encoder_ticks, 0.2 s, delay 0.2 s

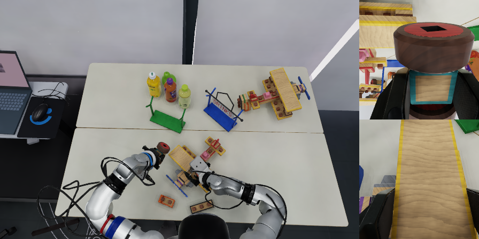R joints -59 -41 63 -16 76 32 -28, 301 19 84, 57 56 -61, 71 -71 1, 63. L joints -84 79 -60 -8 88 -61 2, 330 144 166, 49 -35 -80, 62 78 4, 31. Camera 41 49 1048, 44 2 -90, 2 -100 -2
1382,1584,2767,1866,2916,2408,1727,63,1094,2948,1369,1955,3047,1349,2068,31

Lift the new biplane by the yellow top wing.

1346,1430,2670,1727,3087,2465,1687,48,1119,3077,1418,1842,2950,1368,2138,16
